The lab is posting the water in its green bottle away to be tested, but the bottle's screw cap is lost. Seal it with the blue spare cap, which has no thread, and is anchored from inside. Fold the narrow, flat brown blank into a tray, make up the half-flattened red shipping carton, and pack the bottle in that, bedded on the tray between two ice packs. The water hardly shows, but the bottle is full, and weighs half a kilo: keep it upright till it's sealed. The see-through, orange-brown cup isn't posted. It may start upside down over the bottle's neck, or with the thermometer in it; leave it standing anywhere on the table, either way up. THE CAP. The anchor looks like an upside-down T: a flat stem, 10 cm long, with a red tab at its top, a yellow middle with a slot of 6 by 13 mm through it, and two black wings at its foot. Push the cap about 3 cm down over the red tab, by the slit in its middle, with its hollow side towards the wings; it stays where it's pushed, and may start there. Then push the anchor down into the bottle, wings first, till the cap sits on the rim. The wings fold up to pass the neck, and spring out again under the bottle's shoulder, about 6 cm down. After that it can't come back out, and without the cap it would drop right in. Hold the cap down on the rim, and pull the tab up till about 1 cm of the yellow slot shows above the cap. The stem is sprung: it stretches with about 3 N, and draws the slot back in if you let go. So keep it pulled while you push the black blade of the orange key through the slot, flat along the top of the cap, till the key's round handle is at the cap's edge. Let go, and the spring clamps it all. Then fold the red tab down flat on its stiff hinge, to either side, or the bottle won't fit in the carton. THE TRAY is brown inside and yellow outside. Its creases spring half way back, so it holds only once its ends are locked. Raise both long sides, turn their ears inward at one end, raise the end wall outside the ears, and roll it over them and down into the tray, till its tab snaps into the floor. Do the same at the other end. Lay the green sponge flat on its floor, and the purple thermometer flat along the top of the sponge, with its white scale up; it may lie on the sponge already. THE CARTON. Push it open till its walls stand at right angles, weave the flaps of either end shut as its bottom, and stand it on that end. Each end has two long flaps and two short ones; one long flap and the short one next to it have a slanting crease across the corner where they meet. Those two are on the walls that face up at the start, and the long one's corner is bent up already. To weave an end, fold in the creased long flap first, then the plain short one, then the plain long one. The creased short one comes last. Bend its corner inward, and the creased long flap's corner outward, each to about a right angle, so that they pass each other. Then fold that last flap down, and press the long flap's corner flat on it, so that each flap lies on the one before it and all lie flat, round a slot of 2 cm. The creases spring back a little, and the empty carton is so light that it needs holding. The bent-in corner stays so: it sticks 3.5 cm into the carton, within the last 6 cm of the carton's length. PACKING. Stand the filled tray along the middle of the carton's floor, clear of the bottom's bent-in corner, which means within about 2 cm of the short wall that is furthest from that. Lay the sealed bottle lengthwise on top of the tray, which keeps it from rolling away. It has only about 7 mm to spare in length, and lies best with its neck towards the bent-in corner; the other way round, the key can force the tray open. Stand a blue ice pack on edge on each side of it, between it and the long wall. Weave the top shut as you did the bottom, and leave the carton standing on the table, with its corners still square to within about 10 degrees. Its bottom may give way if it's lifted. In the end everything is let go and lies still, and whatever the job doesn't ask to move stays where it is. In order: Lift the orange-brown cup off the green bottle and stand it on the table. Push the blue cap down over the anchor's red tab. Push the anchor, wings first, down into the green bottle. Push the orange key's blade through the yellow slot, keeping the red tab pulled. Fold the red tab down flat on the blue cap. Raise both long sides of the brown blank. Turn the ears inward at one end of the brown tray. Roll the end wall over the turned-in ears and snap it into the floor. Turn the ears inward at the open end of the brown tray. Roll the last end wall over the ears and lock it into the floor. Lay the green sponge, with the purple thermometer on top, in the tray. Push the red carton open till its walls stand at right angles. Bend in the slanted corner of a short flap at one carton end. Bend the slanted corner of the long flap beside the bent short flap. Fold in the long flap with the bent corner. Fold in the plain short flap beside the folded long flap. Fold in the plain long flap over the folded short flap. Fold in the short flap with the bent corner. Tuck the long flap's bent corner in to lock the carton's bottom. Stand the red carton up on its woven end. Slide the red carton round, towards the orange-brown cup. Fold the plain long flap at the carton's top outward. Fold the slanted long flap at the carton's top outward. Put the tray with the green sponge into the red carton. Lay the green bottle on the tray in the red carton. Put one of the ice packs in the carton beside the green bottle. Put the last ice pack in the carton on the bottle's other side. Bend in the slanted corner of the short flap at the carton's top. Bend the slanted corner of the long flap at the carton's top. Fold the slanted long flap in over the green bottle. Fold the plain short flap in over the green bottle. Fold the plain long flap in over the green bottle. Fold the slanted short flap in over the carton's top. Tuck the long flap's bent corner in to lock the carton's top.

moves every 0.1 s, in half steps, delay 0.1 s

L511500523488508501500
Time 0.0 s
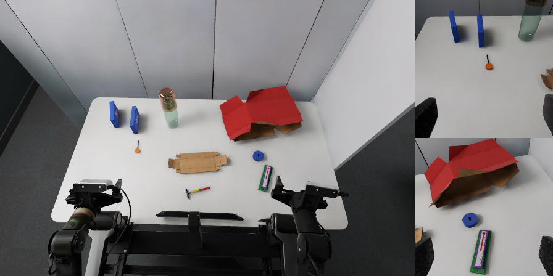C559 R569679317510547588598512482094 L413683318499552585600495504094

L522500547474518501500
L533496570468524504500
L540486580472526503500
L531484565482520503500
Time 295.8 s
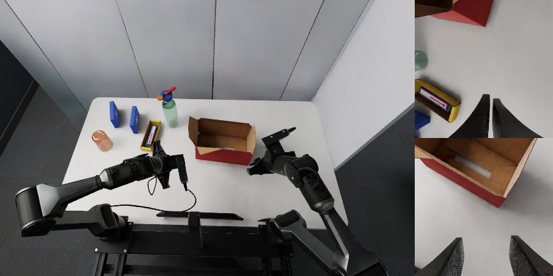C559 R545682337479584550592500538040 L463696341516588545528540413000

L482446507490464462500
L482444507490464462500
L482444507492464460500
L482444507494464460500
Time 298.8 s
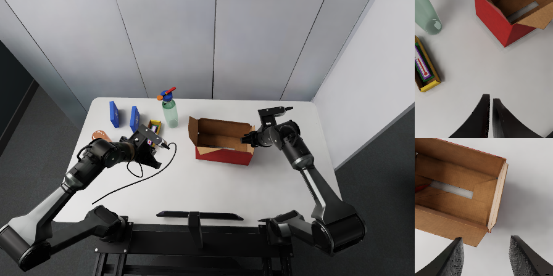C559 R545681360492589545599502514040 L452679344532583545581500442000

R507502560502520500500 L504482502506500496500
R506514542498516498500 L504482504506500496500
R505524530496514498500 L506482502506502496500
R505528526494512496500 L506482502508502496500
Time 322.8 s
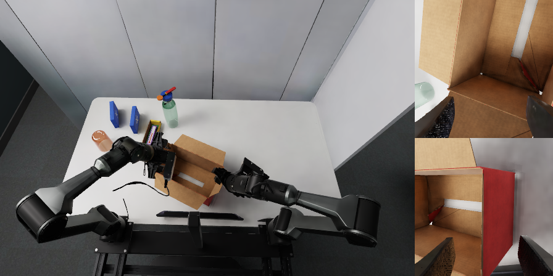C559 R514705326465586538578549461057 L459698350527590535491539408069

R527426473 L486472541503468484500
R542430490510492500500 L486468545505468484500
R553444509518484493500 L486468547507466482500
R549462518520482491500 L490472543507472484500
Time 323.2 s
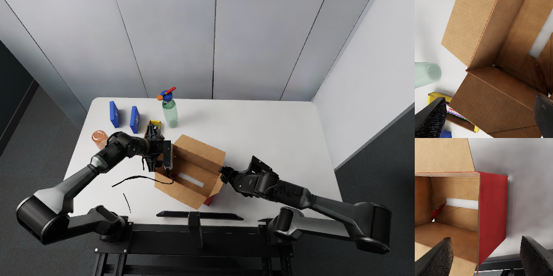C559 R520696324466586539580548464059 L455695355527587540511539409078

R551466528521482487500 L488470545507470484500
R556468533521484485500 L486468549507470482500
R548470530519486487500 L488472545507472484500
R550470532519484483500 L488474547507472484500
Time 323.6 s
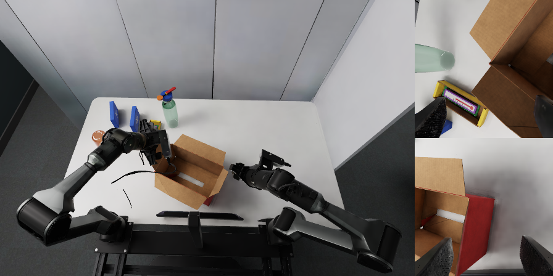C559 R531692329471584545587543476059 L453691361526584547530539413078

R556468535519484479500 L486474549505470482500
R548470534517486483500 L488476545505474484500
R550470534517486479500 L486472547505472482500
R556468537515486475500 L484470551507470480500
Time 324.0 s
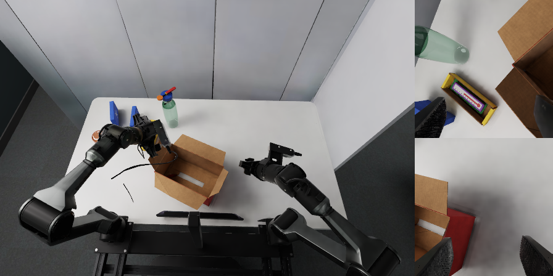C559 R541689334479584550594532485059 L450687367525581552547537420078

R548470534513488479500 L486474547507472482500
R550468536511486477500 L486472549507472482500
R554468539509484474500 L485470553507470480500
R544472534507484478500 L486474547507474482500
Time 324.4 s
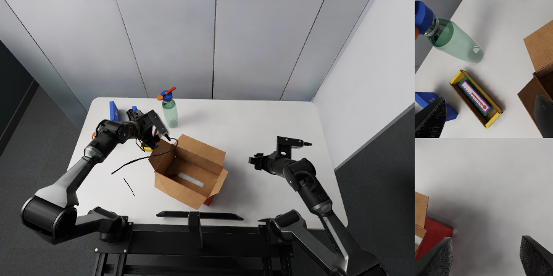C559 R551685339488583554598519493059 L447684373524578558563533429078

R548476538505482476500 L484472551507472480500
R554474541503480474500 L481470555507470478500
R544478536501484478500 L484472547507476482500
R521484523503490488500 L480486543503472480500
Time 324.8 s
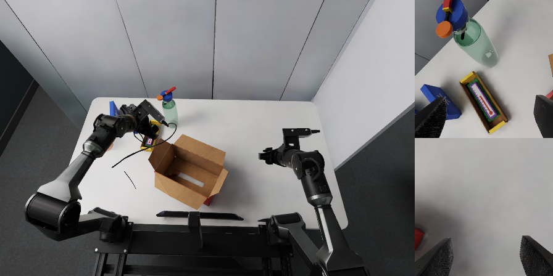C559 R561682344496584554600503502059 L443680380522575563576527441078

R503490514 L476502543499468480500
R496492510 L471532529491468482500
R496492510 L473558515485472489500
R494492510 L472576501482478493500
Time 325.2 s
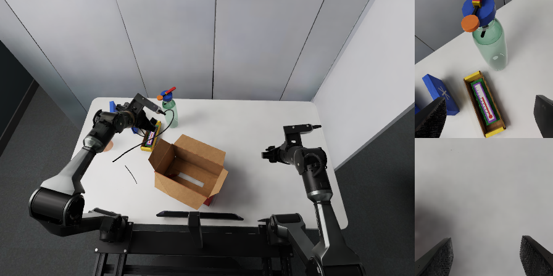C559 R563681345498585553600499506059 L439682384519575564588517455078

R494492510 L480560499486486499500
R494492510 L480562497484486499500
R494492510 L478568497484484499500
R494492510 L472584493478482499500
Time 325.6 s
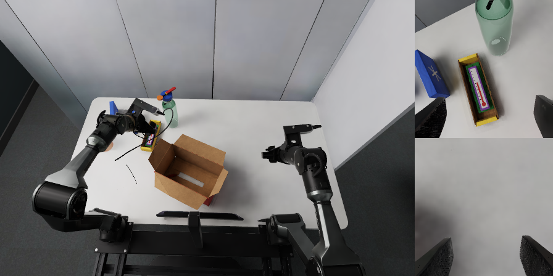C559 R563681345498585553600499506059 L436692383515581557592509463078

R494492510 L470592491476482499500
R494492510 L472590491476482499500
R494492510 L474580491480482501500
R496492510 L482558495486486501500
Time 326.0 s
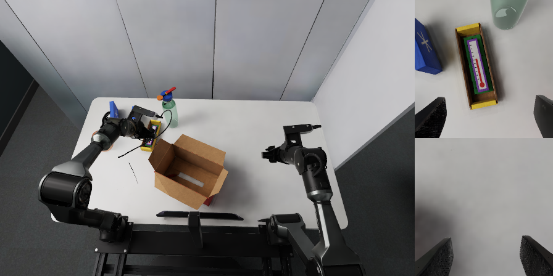C559 R563681345498585553600499506059 L432706380511588546596503472078

R496492508 L484548497490488500500
R498494506 L484544499490490502500
R496496506 L484542499490492502500
R496496506 L486538499492494502500
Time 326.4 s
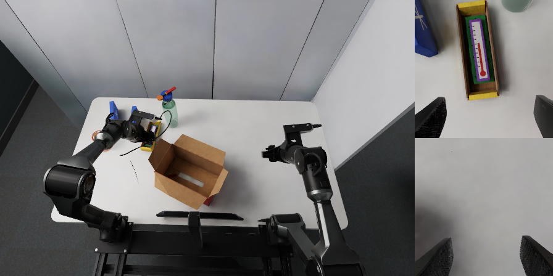C559 R563681345498584554600499506059 L429713379508591540598500480078

R498496504 L488534499494496502500
R498496504 L490530498494496502500
R498496506 L490526500496496502500
R498496506 L490524500496496502500
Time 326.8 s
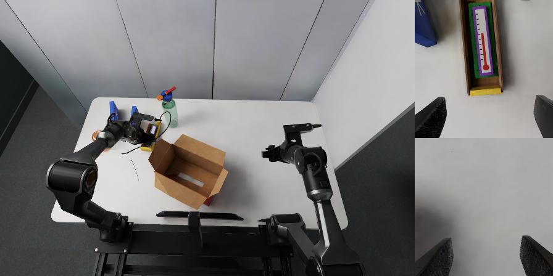C559 R563681345498584554600499505059 L428718378507593536599500483078

R498496504 L490524498496496502500
R496496504 L490524498
R496496506 L492518500
R498496504 L494512502
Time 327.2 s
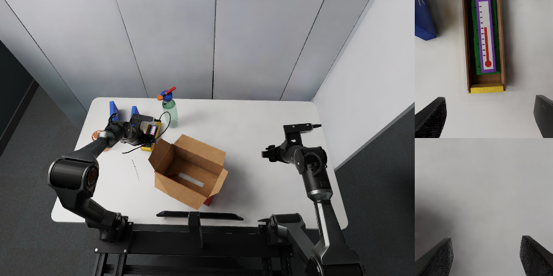C559 R563681345498584554600499505059 L427720378506594534599499486078

R498496504 L496508502
R498496506 L496508502
R498496506 L496508502
R498496506 L496508502
R498496504 L496508502
R498496504 L496508502
R498496506 L498508502
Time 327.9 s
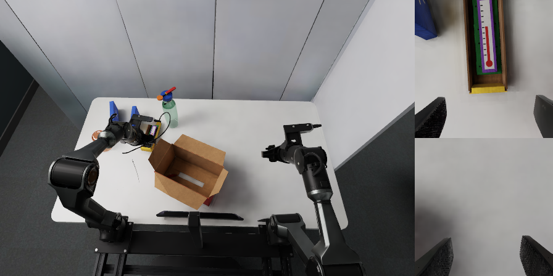C559 R563681345498584554600499505059 L427721378506594534599499486078

R496496504 L498504500
R496496504
R498496504
R498496506
R498496506 L502528510
R498496504 L503552518
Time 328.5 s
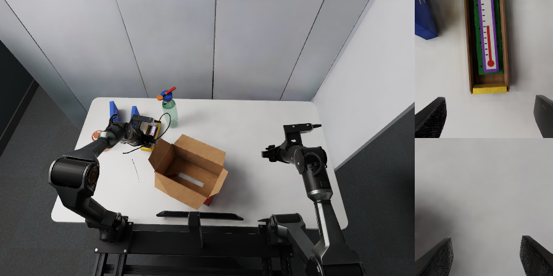C559 R563681345498584554600499505059 L427722378505594534599500485078

R498496504 L505562522
R498496504 L505550518
R498496504 L507538516
R498496506 L507532514
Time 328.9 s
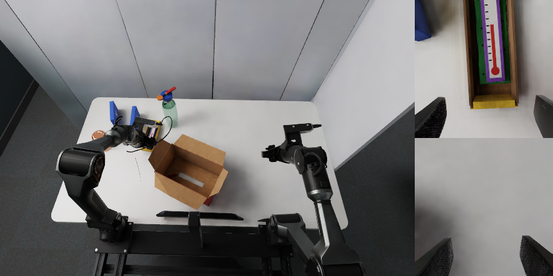C559 R563681345498584554600499505059 L426731381504594534599501486078

R498496506 L507528512
R498496504 L506524510
R496496504 L508520508
R496496504 L508518508
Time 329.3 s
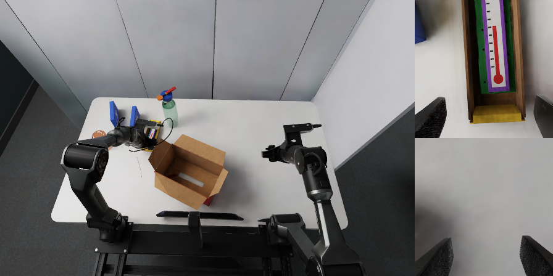C559 R563681345498584554600499505059 L426735383504594534599501486078

R498496504 L508516508
R498496506 L508516508
R498496504 L508514508
R498496504 L508508506
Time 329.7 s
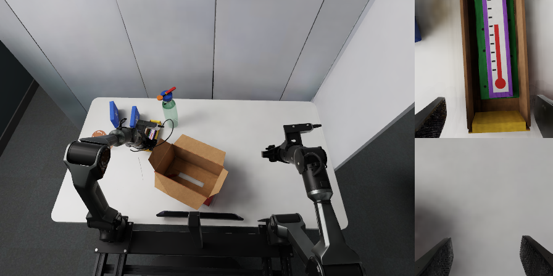C559 R563681345498584554600499505059 L426739383504594534599501486078

R498496504 L508502506
R498496506 L508498504
R498496504 L508498504
R498496504 L508498504
R498496504 L508498504
R498496504 L508498504
R496496504 L508498504
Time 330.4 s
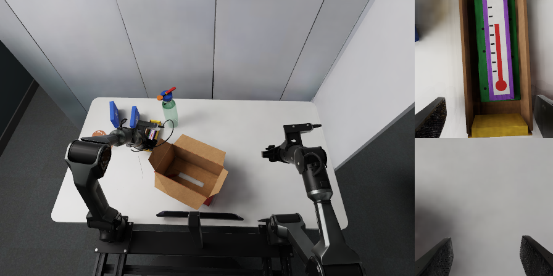C559 R563681345498584554600499505059 L426739383504594534599501486078

R496496504 L506498504
R498496504 L504498504
R498496506 L504496504
R498496504 L502496504
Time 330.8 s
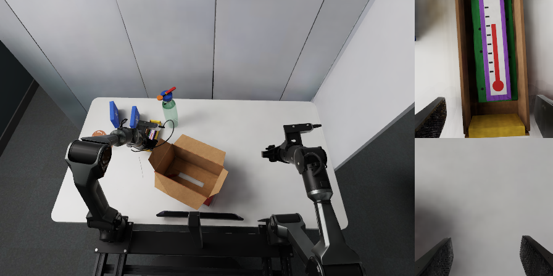C559 R563681345498584554600499505059 L427740383505594534599500486078

R498496504 L502496504
R498496504 L502496504
R498496506 L502496504
R498496504 L502496504
R498496504 L502496504
R496496504 L502496504
R496496504 L500496504
R498496504 L500498504
R498496504
R498496506
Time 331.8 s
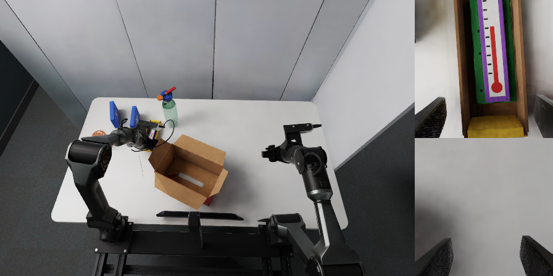C559 R563681345498584554600499505059 L427739384505594534599500485078

R498496504 L500498500500500500495
R498496504 L500498500500502500495
R498496506 L500500500498500500492
R498496504 L500500500498500500492
R498496504 L500500500498500498492
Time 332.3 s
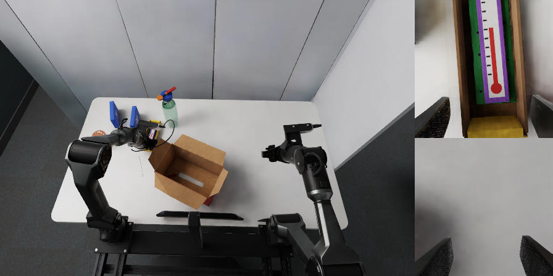C559 R563681345498584554600499505059 L427739384505594534599501484069

R498496506 L498502496498500500492
R498496504 L498502496498500500492
R498496504 L498502496498500500492
R498496506 L498504494498500500492
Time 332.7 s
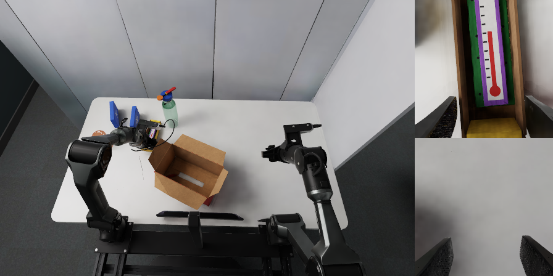C559 R563681345498584554600499505059 L428739385505594535599500484057

R498496506 L498502494498500500492
R498496504 L498502496498498500492
R498496504 L496502494498498500492
R498496504 L496502494498498500495
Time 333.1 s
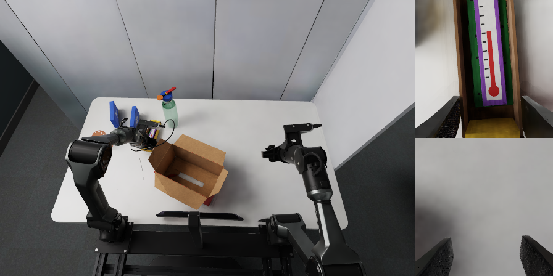C559 R563681345498584554600499505059 L428739385506594535599500484051

R498496504 L496504494498498500495
R498496504 L496502496498498500506
R498496506 L496502494
R498496504 L498502494
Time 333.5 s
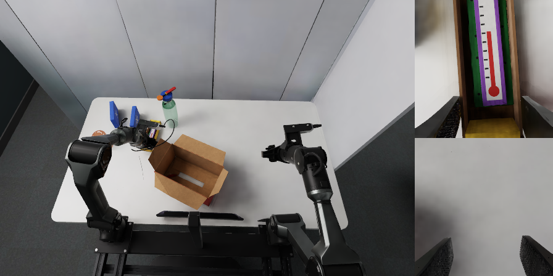C559 R563681346498584554600499505059 L428739385506594535599500484051

R498496504 L498504494
R498496504 L496504494
R498496504 L496502496
R500496504 L496502496
R498496504 L496502494
R498498504 L496502494
R498498504 L496504494
R498498504 L496502494
L496502496
L496504494
L498504494
L484458493
L472414491
L465378488502508500500
L463362488506514502500
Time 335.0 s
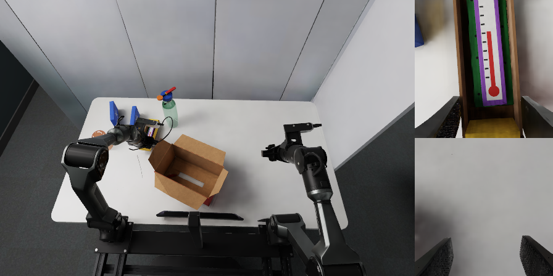C559 R563680346498584555600499505059 L426732384506594534599500484051

L475376477508528504500
L486392467508536504500
L494406462510544504500
L496408462510546502500
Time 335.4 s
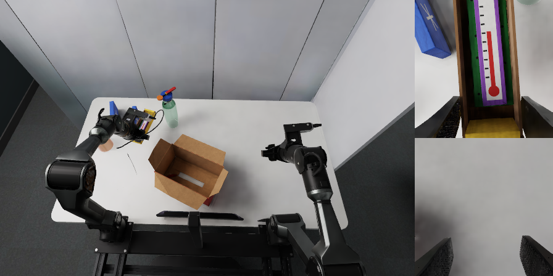C559 R563680346498584555600499505059 L423712381510592537595502469051

L500412464510546502500
L504414466510546502500
L514426465512546501500
L522436465512546501500
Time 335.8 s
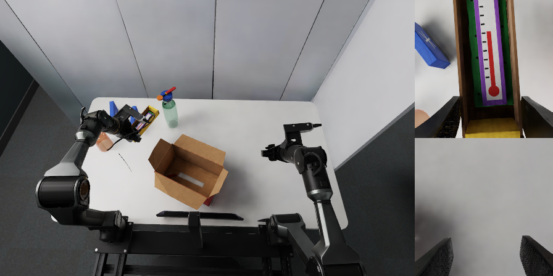C559 R563680346498584555600499505059 L423699376519590539584506445051

L534450464512546501500
L542458466512546501500
L552470467514546501500
L560478467514546499500
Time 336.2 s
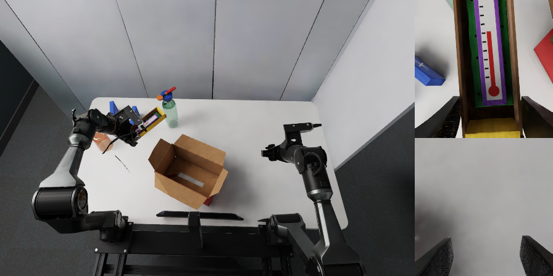C559 R563680346498584555600499505059 L428691372528588539567511426051

L568484467514546499500
L570492463512546499500
L570496461510546500500
L570498461510546500500
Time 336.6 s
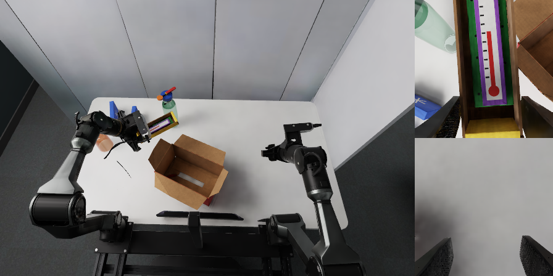C559 R563680346498584555600499505059 L438688368538584538545519413051

L570500461510546500500
L570502459510546502500
L568504457508546502500
L568506455508546502500
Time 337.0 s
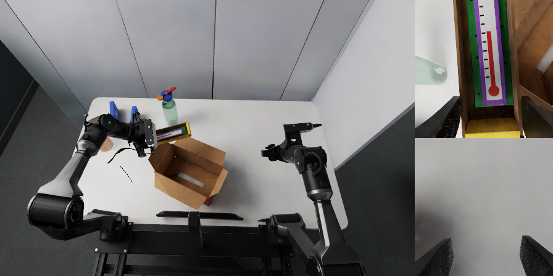C559 R563680346498584555600499505059 L450688363547583532521525405051

L566512453506546502500
L566518451506546502500
L566524451504546504500
L566528451502546504500
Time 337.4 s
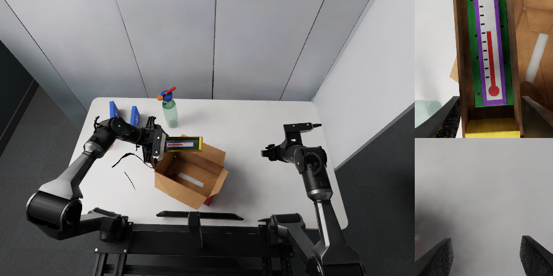C559 R563680346498584555600499505059 L461689357553582523494530405051

L564534451500544506500
L556536455500540508500
L542530466500530508500
L527534477500518510500
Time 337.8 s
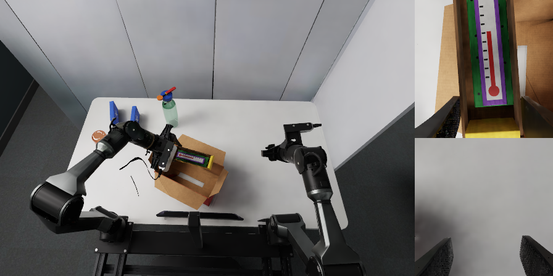C559 R563680346498584555600499505059 L472693349554583511470531410051

L515534485501510512500
L509536490501504514500
L506536490499502514500
L502532492497500512500
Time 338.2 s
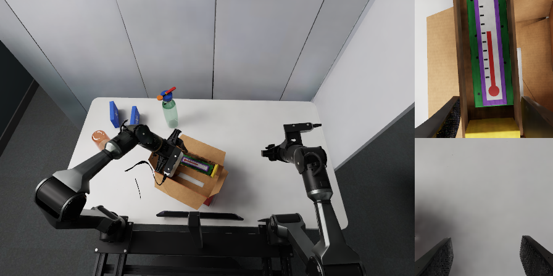C559 R563680346498584555600499505059 L476698347551586508461531413051

L500530492496500510500
L500528492496500510500
L500526490498500510500
L500526490498500510500
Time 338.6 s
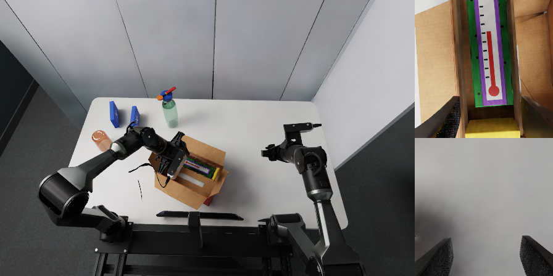C559 R563680346498584555600499505059 L477701346547588508459529414051

L498522492498500508500
L494518494496498506500
L494514496
L494512494
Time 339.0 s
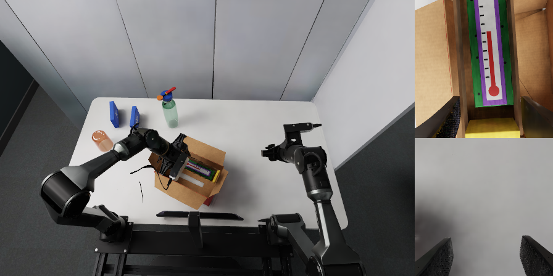C559 R563680346498584555600499505059 L477703346544589508457529414051

L494510494
L494508494
L494510496
L494510496
L494508496
L494508494
L494508494
L494508496
L494508496
L494508494
L494534494495496516500
L496560494491494530500
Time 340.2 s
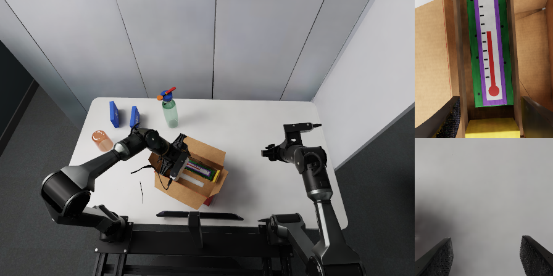C559 R563680346498584555600499505059 L477703346543590508458528414051

L496582494488492539500
L496582498488490539500
L496556500491492526500
L496548500489496519500
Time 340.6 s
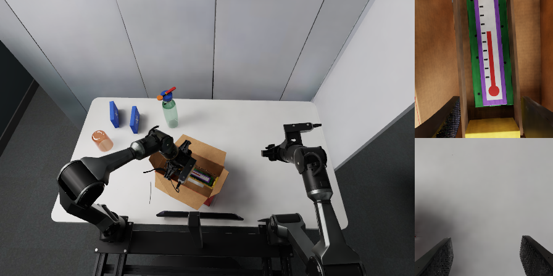C559 R563680346498584555600499505059 L477715345525597503456514411051

L494542498487498515500
L494542496485498513500
L492538496485498511500
L492530494486498509500
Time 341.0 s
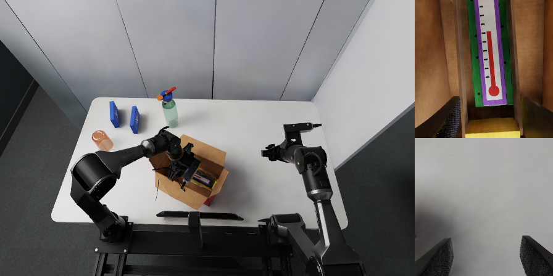C559 R563680346498584555600499505059 L478723345518598498456506410051

L494524494490500506500
L494520494492498502500
L494518496
L494518498
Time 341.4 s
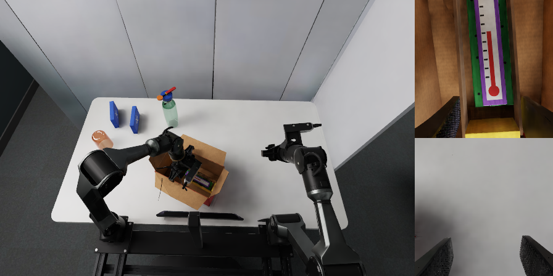C559 R563680346498584555600499505059 L478727344516599494456501410051

L492522496
L492520496
L490516494
L490510494
